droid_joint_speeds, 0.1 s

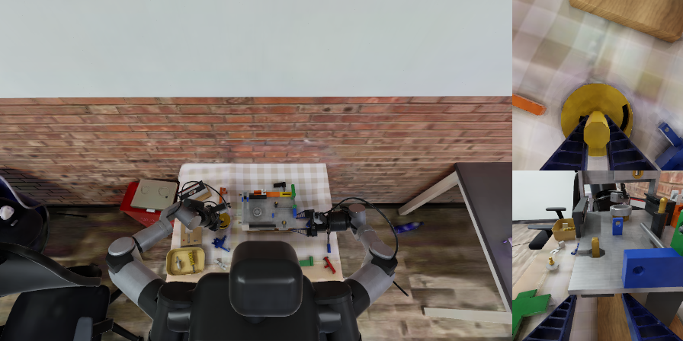R joints -39 -56 59 -52 -161 81 143, 333 -169 131, -1 98 -18, 100 1 -1, 51. L joints -44 62 -60 -95 79 43 120, 383 163 34, 19 -45 -87, -92 -38 0, 18. Camera 25 -4 1296, 45 0 -89, -1 -100 0

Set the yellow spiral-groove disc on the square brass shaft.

[0.00, 0.00, 0.00, 0.00, 0.00, 0.00, 0.00, 0.50, -0.10, 0.31, 0.12, -0.43, 0.08, 0.18, -0.24, 0.95]
